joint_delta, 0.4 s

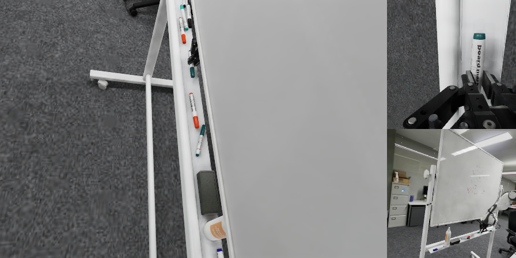R joints -20 21 11 -138 23 180 -123, 559 -118 50, 35 -1 -93, -93 1 -35, 18. Camera 838 514 708, -32 -45 -84, -95 10 31

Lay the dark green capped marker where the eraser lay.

R495521504514498508496482
